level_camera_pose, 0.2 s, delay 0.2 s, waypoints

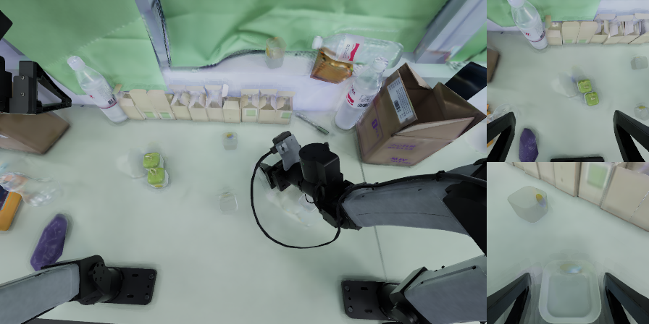R 71 522 269, -51 52 68, 80 0 60, 71. L -338 245 235, 4 88 47, 100 -2 -6, 98. Camera 548, -2 89 45, 100 2 0
R518630317449552568580500560071 L416561309504588547600498494098

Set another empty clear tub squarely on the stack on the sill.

R518630318449551569580500560072 L416561309505588547600498494098
